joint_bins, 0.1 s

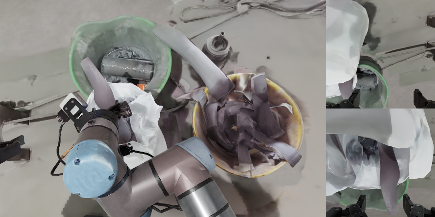R joints 122 -87 97 -135 -94 9, 486 137 562, 53 25 -81, -38 92 3, 64. L joints 72 -125 112 -102 -80 -15, 376 371 615, 46 3 -89, -2 100 3, 88. Camera 355 -53 1120, 24 4 -97, 7 -100 -3

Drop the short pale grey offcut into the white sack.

127 132 110 152 129 127 255 128 128 128 128 128 128 255
